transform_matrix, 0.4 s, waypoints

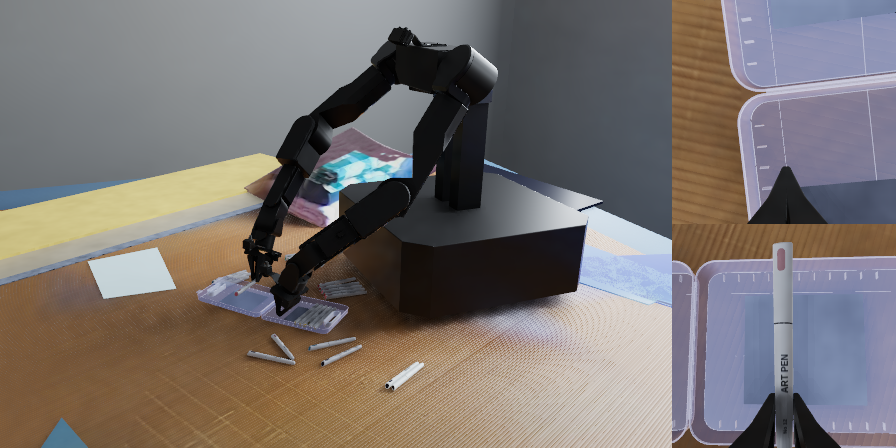R 522 -58 66, 36 33 -87, 70 -71 2, 11. L 493 101 24, 28 -29 -91, -79 -62 -5, 0. Camera 908 1682 881, -32 -88 -34, -94 35 0
right matrix: 0.613 0.702 0.363 0.522 0.618 -0.712 0.334 -0.058 0.492 0.020 -0.870 0.066; gripper: 0.011
left matrix: 0.550 -0.786 0.282 0.493 -0.731 -0.617 -0.293 0.101 0.404 -0.045 -0.914 0.024; gripper: 0.000

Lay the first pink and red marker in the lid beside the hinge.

right matrix: 0.628 0.692 0.357 0.517 0.605 -0.722 0.336 -0.057 0.490 0.005 -0.872 0.052; gripper: 0.000
left matrix: 0.549 -0.787 0.282 0.493 -0.732 -0.615 -0.293 0.100 0.404 -0.045 -0.913 0.024
